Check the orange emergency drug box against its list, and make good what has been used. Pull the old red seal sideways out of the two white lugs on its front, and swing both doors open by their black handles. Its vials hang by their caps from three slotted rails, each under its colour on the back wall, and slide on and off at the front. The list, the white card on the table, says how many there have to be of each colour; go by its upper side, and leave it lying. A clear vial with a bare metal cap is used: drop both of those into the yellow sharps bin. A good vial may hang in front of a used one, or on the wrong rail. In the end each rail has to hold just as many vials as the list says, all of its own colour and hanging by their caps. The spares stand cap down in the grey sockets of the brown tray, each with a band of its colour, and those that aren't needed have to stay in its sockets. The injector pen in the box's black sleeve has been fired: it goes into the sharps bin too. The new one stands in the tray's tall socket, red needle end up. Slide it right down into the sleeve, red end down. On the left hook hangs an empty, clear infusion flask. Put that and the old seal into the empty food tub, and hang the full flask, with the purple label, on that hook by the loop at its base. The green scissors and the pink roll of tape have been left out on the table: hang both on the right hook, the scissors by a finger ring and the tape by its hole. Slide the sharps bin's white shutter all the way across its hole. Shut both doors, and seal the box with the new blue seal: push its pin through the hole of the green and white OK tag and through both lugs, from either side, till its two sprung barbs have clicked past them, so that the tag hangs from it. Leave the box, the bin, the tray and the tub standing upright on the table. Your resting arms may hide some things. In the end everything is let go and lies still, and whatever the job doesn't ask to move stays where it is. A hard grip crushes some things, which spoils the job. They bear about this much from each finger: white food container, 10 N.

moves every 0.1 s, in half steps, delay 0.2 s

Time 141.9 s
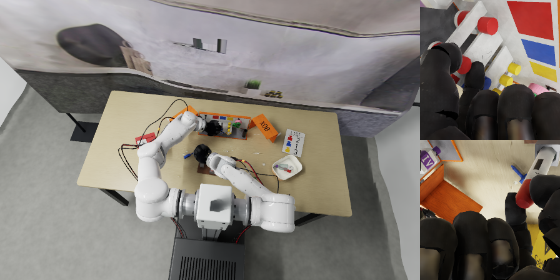C563 R496808384497600506556507418013e589779307 L516824439504591542600496500012e441753360

R499440510503502506490
R524452518498506524490 L500486496
R547460526496512543490 L499472490
R567476531493516547490 L499460468499498494512
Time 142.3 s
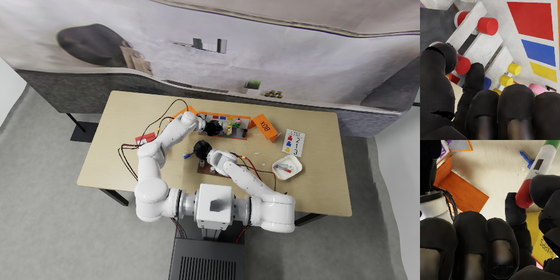C563 R496797384491599505556509417013e589778307 L516824439503591542600496500017e440753359

R563480530493514549490 L497456446501496490512
R566484534493516549490 L499456448499492474505
R567488531491516547490 L506452459500488458500
R567490530491516547490 L501456472493488454500
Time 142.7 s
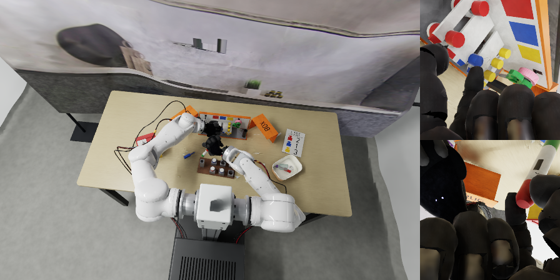C563 R506791389457590502544523413013e598776298 L516815432508590543599490503028e431754355

R565488530493516547490 L499460472486490455500
R565490528491514547490 L498458478480492456500
R563490528491514547490 L500460478478494458500
R563490528490514545490 L498462482478494458500
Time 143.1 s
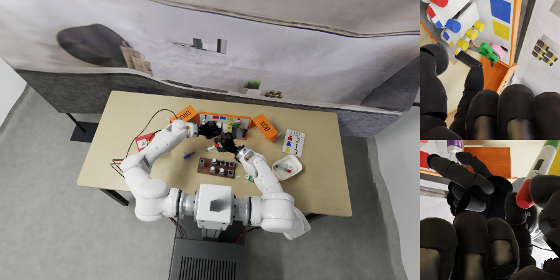C563 R518788394427569501526529408013e600775290 L517805426534586538590459512028e423759346

R561490526491514547490 L496466482476494458500
R561488528493514547490 L496468482476494458500
R561490528491514547490 L500466482476496458500
R561488528491514549490 L500466480474496460500
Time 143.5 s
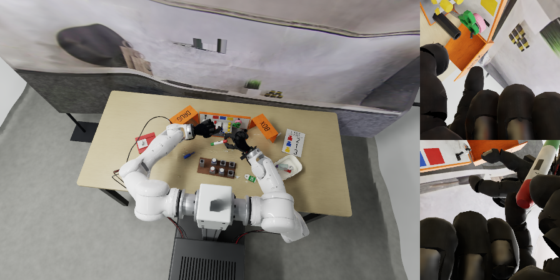C563 R529785399408539505507528404013e598776287 L517797422559576526573436524028e422762341

R559488526491514549490 L500466480474496460500
R557490527491514547490 L504464476476496458500
R557488527493514547490 L507464473476494456500
R542490520495510533490 L509462467478494456500
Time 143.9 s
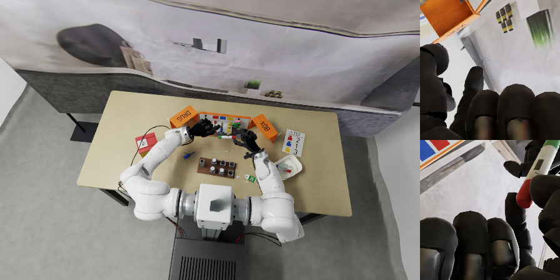C563 R541782404401504512489521403013e594778287 L517789418579559516550423539028e423766336

R527492513496506520490 L511462465478494458500
R513494509499502510490 L516460456480490458500
R503496506 L521458446482486456500
R500496504 L519470452487490467500
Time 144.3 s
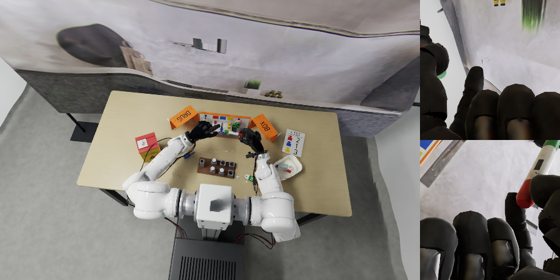C563 R549781407403482518480513403013e591779287 L519780413593534513522419554028e425772328

R500496502 L515480466492494481500
R500496502 L503488488495496490500
R500496502 L501496494
R500496502
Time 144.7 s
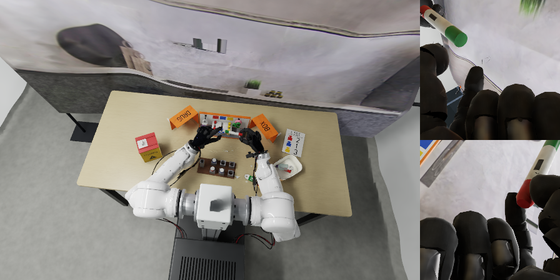C563 R549781407403482518480513403013e591780287 L522775405597517517503421561028e428777319

R500496502
hold
hold
hold
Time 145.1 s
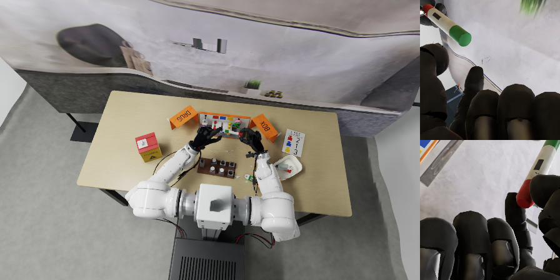C563 R549780407403482518480513403013e591780288 L523775404597516517502421562028e428777319

hold
L521506512500502500500
L545514524500506502500
L546514520
L533508513
L520506504
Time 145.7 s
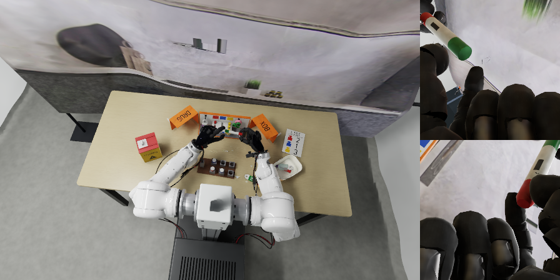C563 R549780407403482518480513403013e591780288 L527776407597516516503422562028e432778322

L512504501
L506504501500500500471
L504502500500500500471
L502502498500500500491
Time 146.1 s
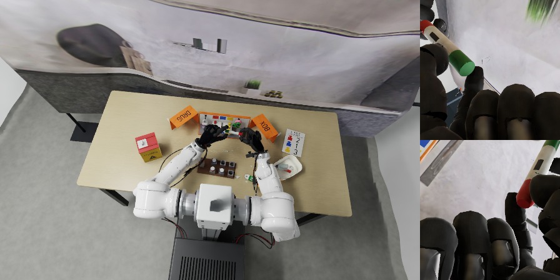C563 R549780407403482518480513403013e591780288 L531777409597516515504422562021e436778324

L500502498500500500491
L500502498500500500491
L502500498
L502500500
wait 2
R500500500500500500519
R500500500500500500519
R500500500500500500511
hold
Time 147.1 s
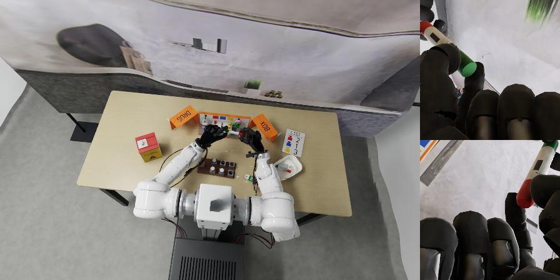C563 R549780407403482518480513403019e591780288 L531777409597516515503422562014e436778324

hold
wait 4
R528506497
R558510496500500498500
R575520511494502480484 L488498501
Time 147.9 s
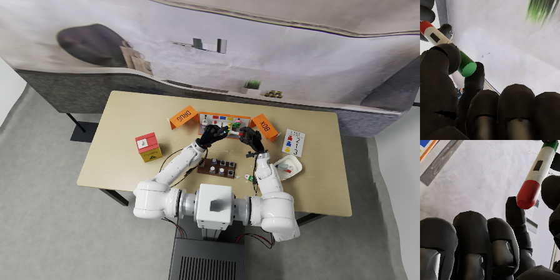C563 R550780407403482517480514403025e592779288 L532777409597516515503422562014e436778324

R572524521491504467484 L476498504500500502491
R565520532492504457494 L500508518504500524491
R556520535489502453500 L527520529508502543491
R554518537489504455500 L543516532511504547491
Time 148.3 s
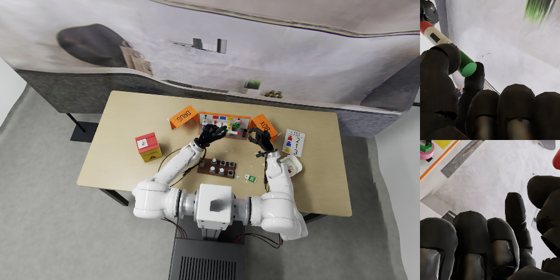C563 R561783408402494519481513403012e599776288 L530777409597517515504422562014e435778324

R552516537491504455500 L548518533509502549491
R552516535489502453500 L549516531509502549491
R552516537489502453500 L549514531511504549491
R550516537489502453500 L552516533511504549491
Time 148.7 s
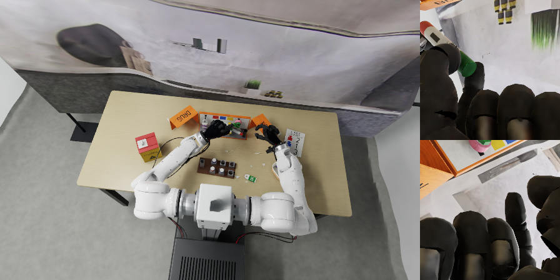C563 R573789416408533519483510402012e608770293 L538784417584553516535427558014e434773333

R550518535489502455500 L554516533509504547491
R550516537489502455500 L551518531509504547491
R550518537489504453500 L553518531509504549491
R550516537489504453500 L554518533509504549491
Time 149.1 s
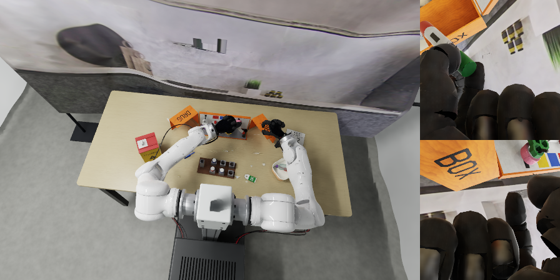C563 R583793424425564516485508401012e614765299 L548790424559578518561441553014e439768344

R550518535489502455500 L555516533511504549491
R550518537489502455500 L554518533509504549491
R550518537489504455500 L555520533509504549491
R548516537489504455500 L541512526508502535491
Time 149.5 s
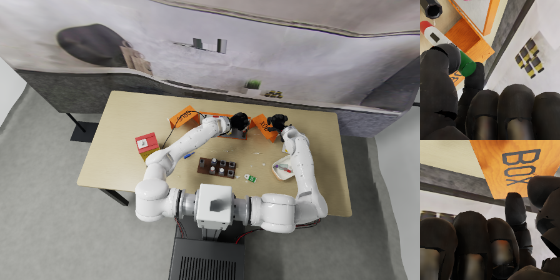C563 R593798431452587511486505401012e617760308 L557795430528593523580465549014e452761355

R546518538489502455500 L528506515504502524491
R544522538489502455500 L509506509503500512491
R544528536488502457500 L504502502
R524540520491502475500
